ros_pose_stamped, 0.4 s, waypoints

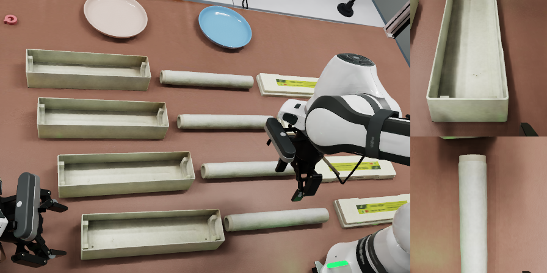R 191 -333 153, -30 -1 -95, 95 2 -30, 88. L 144 170 64, -2 -76 -65, -100 3 0, 89. Camera -113 183 892, 48 -36 -80, -17 -93 32
right_pose: {position: {x: 0.1914, y: -0.3335, z: 0.1532}, orientation: {x: -0.693, y: -0.705, z: 0.112, w: 0.104}}
right_gripper: {position: 0.0884}
left_pose: {position: {x: 0.1441, y: 0.1697, z: 0.0636}, orientation: {x: 0.633, y: -0.651, z: 0.293, w: 0.300}}
left_gripper: {position: 0.0890}

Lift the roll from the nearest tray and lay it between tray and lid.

right_pose: {position: {x: 0.1924, y: -0.3318, z: 0.1523}, orientation: {x: -0.694, y: -0.704, z: 0.110, w: 0.103}}
right_gripper: {position: 0.0890}
left_pose: {position: {x: 0.1449, y: 0.1680, z: 0.0642}, orientation: {x: 0.631, y: -0.652, z: 0.292, w: 0.304}}
